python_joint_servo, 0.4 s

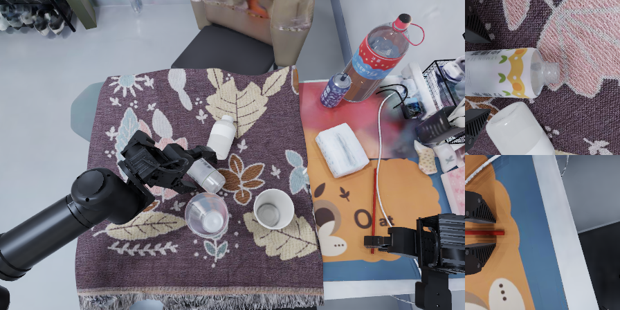R joints -52 -105 89 -136 41 -28 55, 172 -348 19, 0 0 -100, 27 96 0, 28. L joints -41 58 -61 -121 160 -8 65, 391 104 42, 5 -41 -91, 66 -67 34, 86. Camera 188 37 761, 33 -2 -94, -6 -100 0
right.servo_j([-0.907, -1.827, 1.559, -2.376, 0.723, -0.490, 0.954])
right.gripper.move(0.028)
left.servo_j([-0.718, 1.016, -1.060, -2.114, 2.797, -0.132, 1.141])
left.gripper.move(0.086)

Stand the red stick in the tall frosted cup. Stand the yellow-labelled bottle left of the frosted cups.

right.servo_j([-0.903, -1.815, 1.565, -2.364, 0.733, -0.485, 0.949])
left.servo_j([-0.709, 1.002, -1.071, -2.093, 2.783, -0.128, 1.130])
